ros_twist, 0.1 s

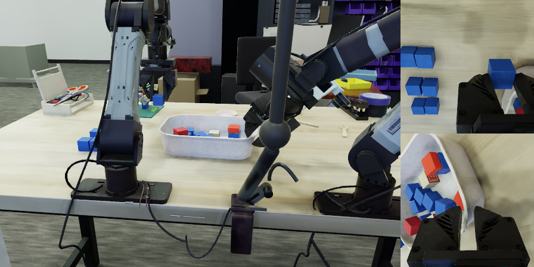R 193 -28 58, 62 32 -72, -40 -66 -64, 17. L 392 259 110, -2 1 -100, 3 -100 -1, 29. Camera -547 22 349, 93 10 -36, 11 -99 0

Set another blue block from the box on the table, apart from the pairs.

right_twist: {linear: {x: 0.000, y: 0.000, z: 0.000}, angular: {x: 0.00, y: 0.00, z: 0.00}}
right_gripper: {position: 0.016}
left_twist: {linear: {x: -0.007, y: 0.115, z: -0.093}, angular: {x: 0.00, y: 0.04, z: 0.07}}
left_gripper: {position: 0.018}
